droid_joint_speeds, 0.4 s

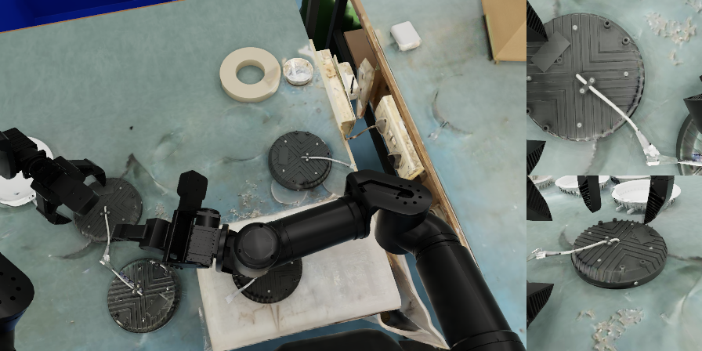R joints 108 -174 -92 -104 -155 -28 -43, 399 279 64, 30 71 -63, -24 -58 -78, 62. L joints 66 144 27 -46 27 -56 -60, 515 372 24, -8 -7 -99, -64 77 0, 94. Camera 155 54 889, 36 -9 -93, -23 -97 0

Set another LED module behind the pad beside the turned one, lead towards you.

[-0.07, -0.01, 0.06, -0.15, -0.07, -0.14, -0.12, 0.35, -0.24, -0.12, -0.09, -0.45, -0.14, 0.15, 0.11, 0.00]
